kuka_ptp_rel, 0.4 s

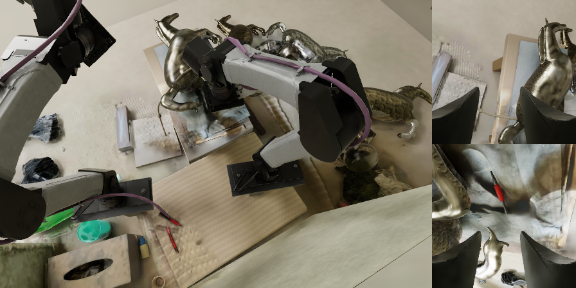R joints 34 76 51 -57 17 120, 223 -102 329, 28 -16 -95, -96 -8 -27, 45. L joints -15 67 62 -29 -18 -39, 347 170 482, 84 10 -54, 35 -85 39, 47. Camera -165 -44 946, 37 -6 -93, -16 -99 0

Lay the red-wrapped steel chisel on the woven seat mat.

R: PTP_REL {A1 -0.06, A2 3.13, A3 -2.32, A4 5.20, A5 1.53, A6 -2.13}
R: GRIP(21.4)
L: PTP_REL {A1 0.01, A2 0.00, A3 0.00, A4 0.08, A5 0.06, A6 -0.04}
L: GRIP(47.6)
